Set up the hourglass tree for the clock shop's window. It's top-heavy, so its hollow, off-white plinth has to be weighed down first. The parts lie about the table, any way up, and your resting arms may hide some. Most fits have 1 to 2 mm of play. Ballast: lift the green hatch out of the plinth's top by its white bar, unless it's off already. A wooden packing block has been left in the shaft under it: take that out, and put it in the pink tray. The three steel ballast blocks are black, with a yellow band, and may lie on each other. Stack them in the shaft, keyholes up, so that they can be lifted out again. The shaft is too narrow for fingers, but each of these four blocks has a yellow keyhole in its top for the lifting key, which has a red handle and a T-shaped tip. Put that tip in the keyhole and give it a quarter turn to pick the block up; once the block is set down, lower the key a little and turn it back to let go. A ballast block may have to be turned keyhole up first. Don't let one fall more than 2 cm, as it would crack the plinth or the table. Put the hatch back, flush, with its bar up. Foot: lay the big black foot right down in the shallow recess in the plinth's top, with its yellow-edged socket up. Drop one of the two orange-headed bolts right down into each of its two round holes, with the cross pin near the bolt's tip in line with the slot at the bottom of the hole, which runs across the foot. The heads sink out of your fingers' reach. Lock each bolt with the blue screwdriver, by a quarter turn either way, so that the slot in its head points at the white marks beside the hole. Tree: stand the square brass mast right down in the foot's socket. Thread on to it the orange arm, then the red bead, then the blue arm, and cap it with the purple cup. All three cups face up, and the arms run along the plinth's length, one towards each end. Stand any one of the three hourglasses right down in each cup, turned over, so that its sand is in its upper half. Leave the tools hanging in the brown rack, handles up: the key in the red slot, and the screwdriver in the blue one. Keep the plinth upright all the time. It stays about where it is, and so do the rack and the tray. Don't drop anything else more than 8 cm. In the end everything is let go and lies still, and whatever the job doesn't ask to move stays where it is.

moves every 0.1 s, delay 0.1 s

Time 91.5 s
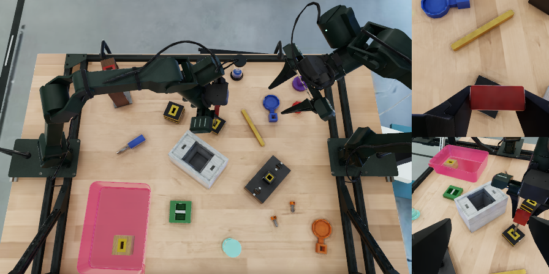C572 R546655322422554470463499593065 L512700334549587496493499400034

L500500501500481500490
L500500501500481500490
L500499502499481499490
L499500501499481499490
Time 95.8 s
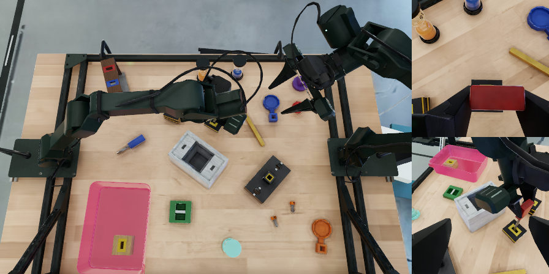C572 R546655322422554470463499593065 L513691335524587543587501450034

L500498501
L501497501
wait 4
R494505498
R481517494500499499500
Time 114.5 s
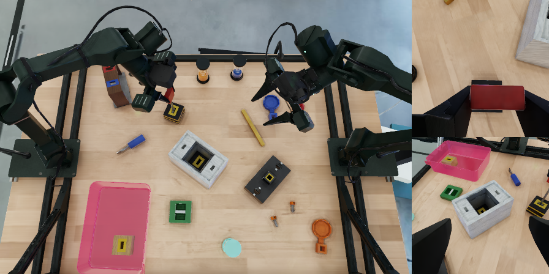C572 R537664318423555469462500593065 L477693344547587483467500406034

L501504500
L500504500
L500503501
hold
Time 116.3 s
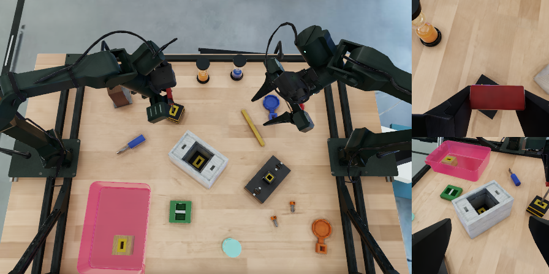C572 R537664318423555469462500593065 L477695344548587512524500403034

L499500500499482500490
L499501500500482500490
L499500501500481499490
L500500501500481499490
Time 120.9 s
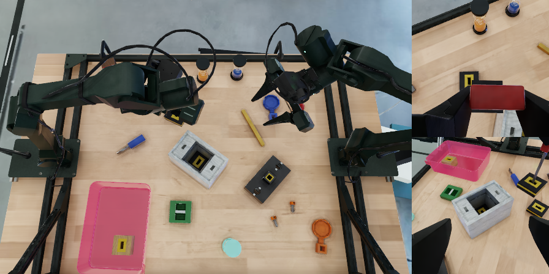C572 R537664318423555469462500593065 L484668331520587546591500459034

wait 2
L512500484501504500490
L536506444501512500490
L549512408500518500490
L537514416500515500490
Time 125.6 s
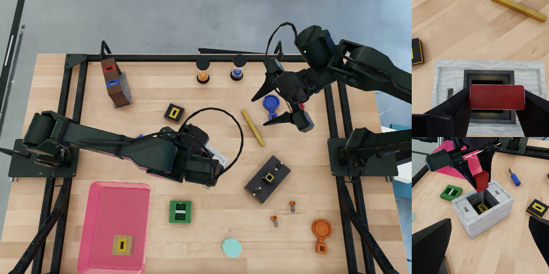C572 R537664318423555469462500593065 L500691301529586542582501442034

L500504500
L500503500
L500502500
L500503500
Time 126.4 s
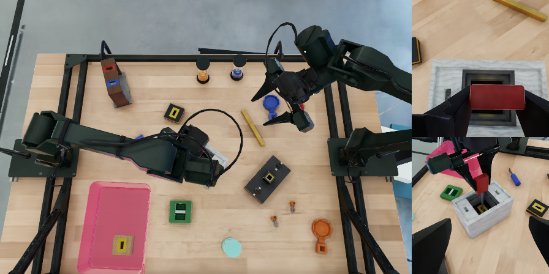C572 R537664318423555469462500593065 L500693302529586542582500442034

L499502500
L499502500
L499502500
L500502500
L500502500
hold
L500501500500507500490
L500502499501515500490
L500502499501519501490
L500501499501519501490
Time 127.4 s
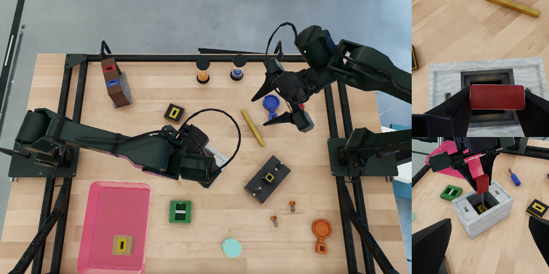C572 R537664318423555469462500593065 L500693301534586538574500433034

L500500500500518500490
L500500500500519500490
L500501499501519501490
L500501499501519501490
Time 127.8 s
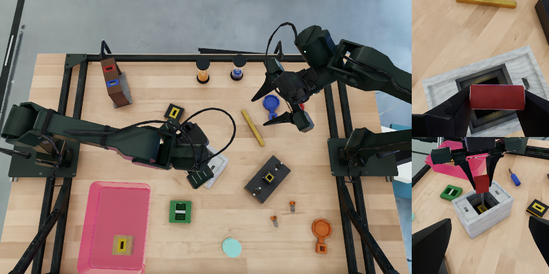C572 R537664318423555469462500593065 L499693301542586529557500418034

L500501499501519500490
L500501499500519500490
L500501500501519501490
L500500499501519500490
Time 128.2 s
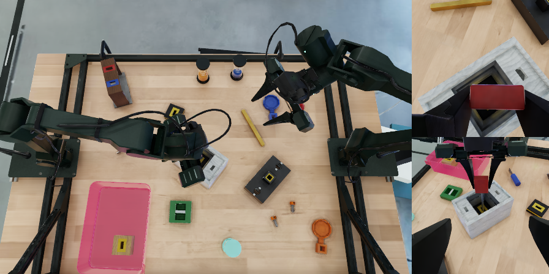C572 R537664318423555469462500593065 L499693301548586516530500405034

L499501499501519500490
L500500498500519500490
L500501499500519501490
L499501499501519501490
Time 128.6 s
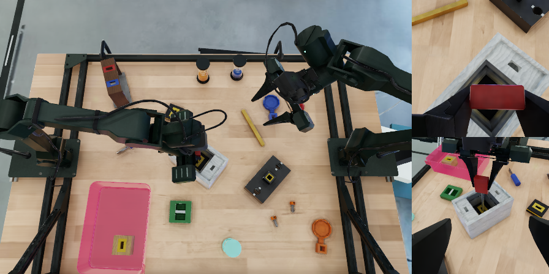C572 R537664318423555469462500593065 L499694301550587503505500400034

L500500499501519500490
L500500498500519500490
L500500499500519500490
L499500499501519500490
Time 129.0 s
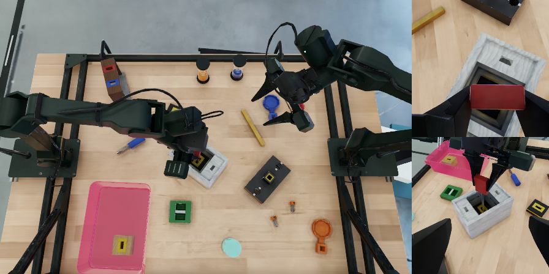C572 R537664318423555469462500593065 L499693301549587490479500402034

L499501499501519501490
L500501499501519501490
L500500500500519500490
L499500500500519500490
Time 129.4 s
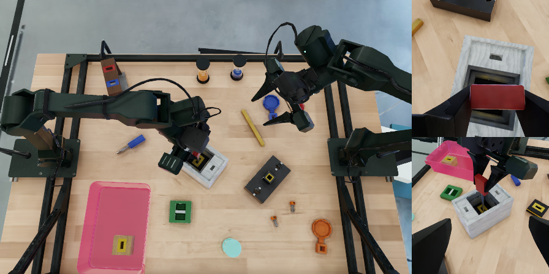C572 R537664318423555469462500593065 L499694301544587477454500411034

L499500500500511500490
L500500499500504500490
L500498499
L500495500
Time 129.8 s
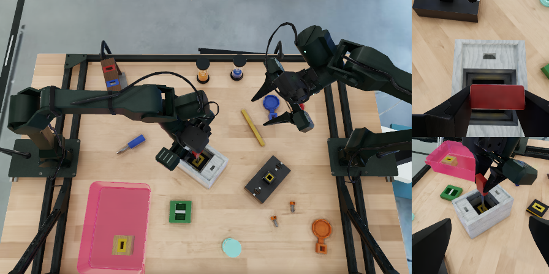C572 R537664318423555469462500593065 L498693301540587471442500418034

L500494500
L500493500
L499494499
L500493499
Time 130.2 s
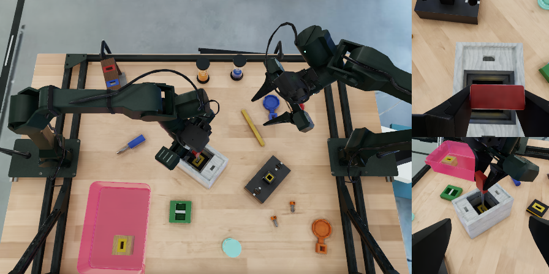C572 R537664318423555469462500593065 L498691301540587471442500418034

L500490499
L500487500
L499486500
L499486499
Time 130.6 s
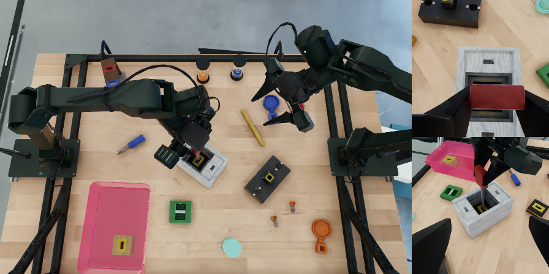C572 R537664318423555469462500593065 L498687301540587471442500418034

L499486499
L500486499
L500486499
L500486499
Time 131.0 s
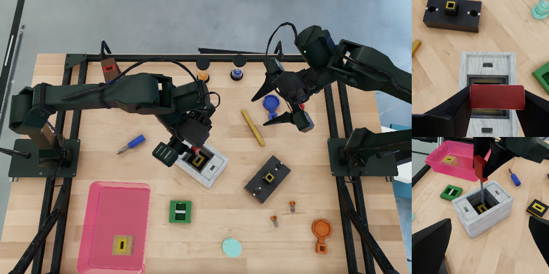C572 R537664318423555469462500593065 L498681301540587471442500418034

L499486500
L499487499
L500492499
L500497499
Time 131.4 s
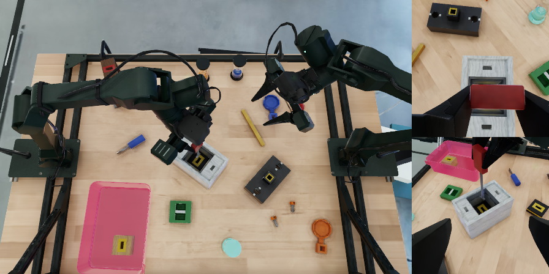C572 R537664318423555469462500593065 L498676301540587471442500418034

hold
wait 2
L490500516500497501490
L467498549500491501490
L447499571500487500490
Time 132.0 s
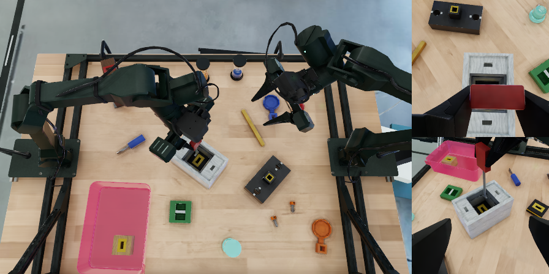C572 R537664318423555469462500593065 L495675306541587472445499417034

L451500556500489499490
L475501524500495500490
L494501503
hold
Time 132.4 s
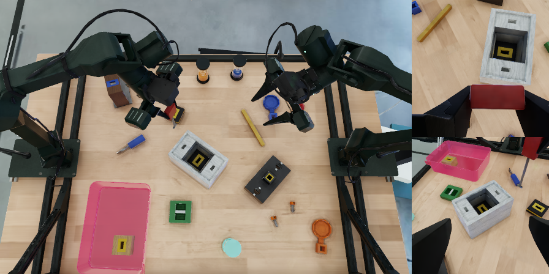C572 R537664318423555469462500593065 L481675323544587477455499411034

hold
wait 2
L501511514500498500490
L498537544500494500490
L491558566500491500490
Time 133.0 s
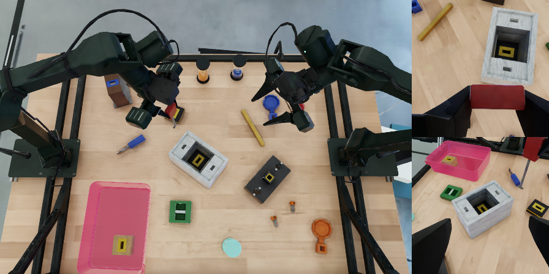C572 R537664318423555469462500593065 L481678327545587478457499410034

L487552557501492500490
L492524527501497500490
L499504504
hold
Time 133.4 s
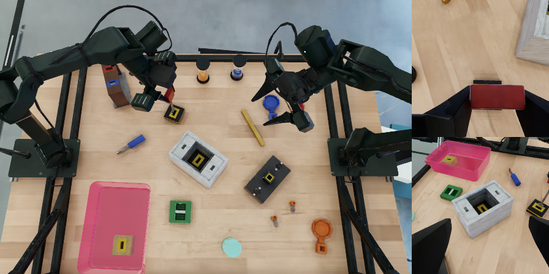C572 R537664318423555469462500593065 L477693344546587482464500407034

hold
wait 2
L500502501
L500505501
L499506500
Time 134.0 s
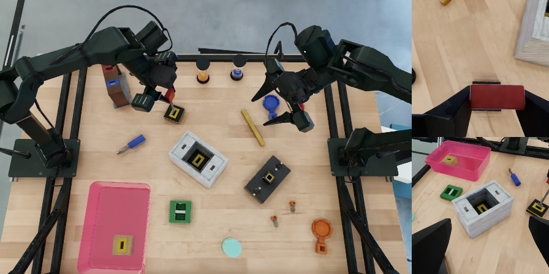C572 R537664318423555469462500593065 L477694344546587482464500407034

L499506500
L500504499
L500503499
L500503500
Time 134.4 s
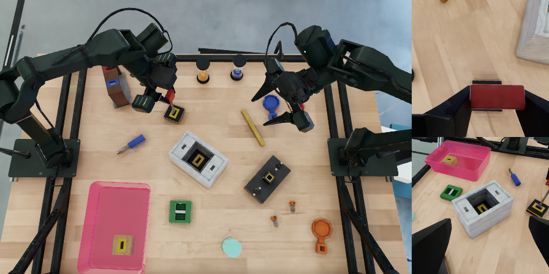C572 R537664318423555469462500593065 L477695344546587482464500407034

L500504500
L500504500
L499504500
L499504500
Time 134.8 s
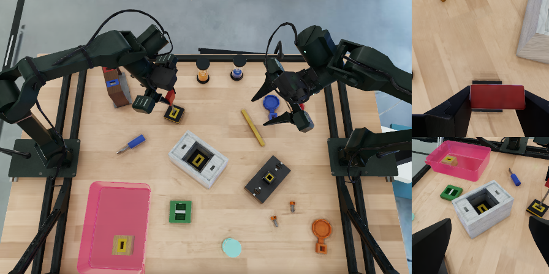C572 R537664318423555469462500593065 L477697344546587482464500407034

L500505499
L500505500
L500504499
L500504500
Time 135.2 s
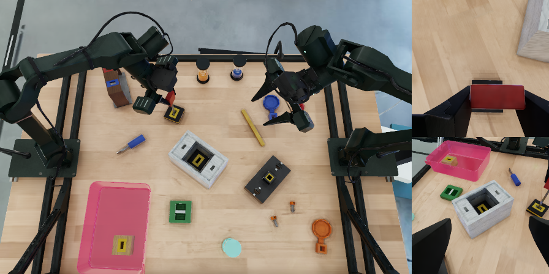C572 R537664318423555469462500593065 L477698344546587482464500407034

L500504500
L500504500
L500502500
hold
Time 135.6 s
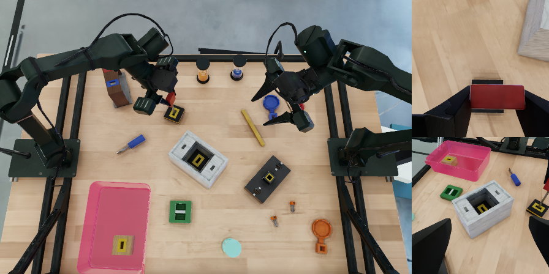C572 R537664318423555469462500593065 L477699344546587482464500407034

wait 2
L499500500500493500490
L500500500499485499490
L500500500499481499490
L500500501499481500490
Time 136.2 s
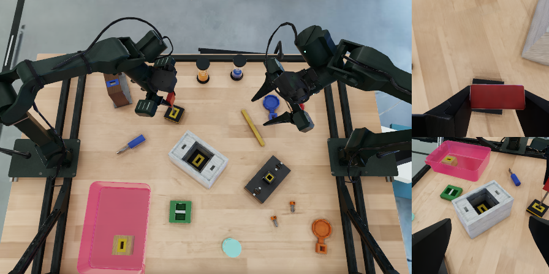C572 R537664318423555469462500593065 L477700344548587487476500403034

L500500501500481500490
L500500501499481499490
L500500500499481499490
L500500500499481499490
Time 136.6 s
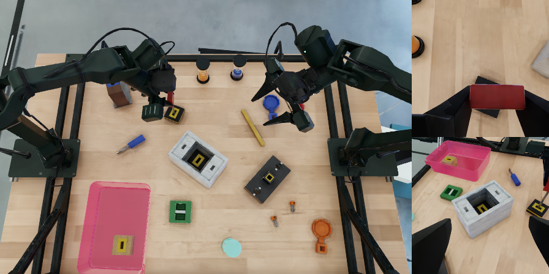C572 R537664318423555469462500593065 L477699344550586500501500400034

L499501501499481500490
L499501501499481500490
L499500501500481500490
L500499500500481499490
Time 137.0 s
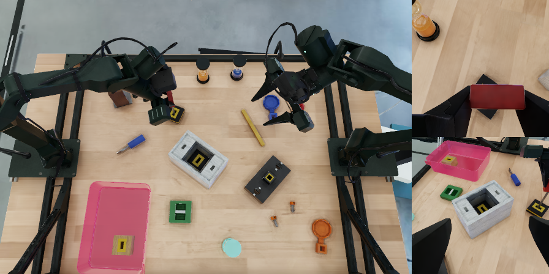C572 R537664318423555469462500593065 L477700344548586513527500404034

L500500501499481499490
L500500501499481499490
L499501501499481500490
L500500500500481500490
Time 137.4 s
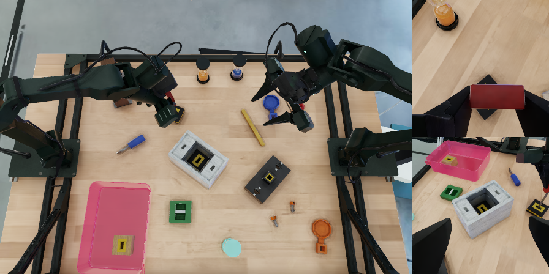C572 R537664318423555469462500593065 L478699344544586526551500414034

L499500501500481500490
L499499501500481499490
L499500501499481499490
L500501501499481499490
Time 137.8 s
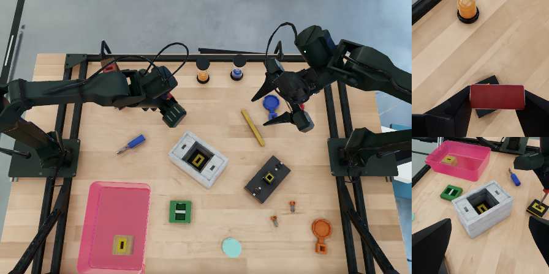C572 R537664318423555469462500593065 L478699344536586537571500430034

L500500501499481500490
L500500500499481500490
L499499500500481499490
L499501500500481499490
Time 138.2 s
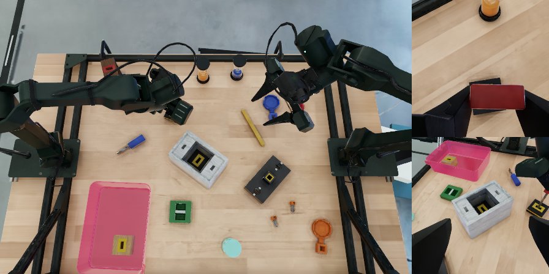C572 R537664318423555469462500593065 L478700344526586543585500448034

L499500501500489500490
L500499501500496500490
L500498500
L500497500
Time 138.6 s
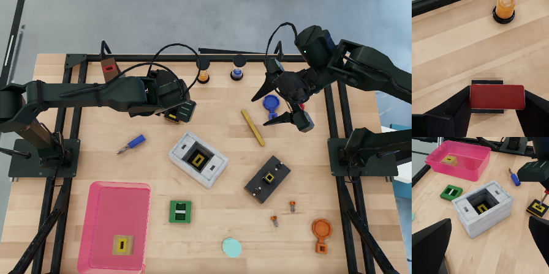C572 R537664318423555469462500593065 L478699345519586548593500463034

L500497500
L500496500
L499492500
L499488500
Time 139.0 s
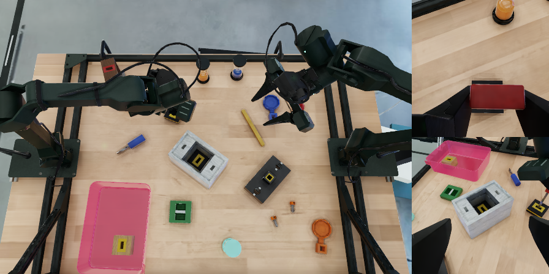C572 R537664318423555469462500593065 L478698344519586548593501463034

L500484500
L500483500
L500484500
L500484500
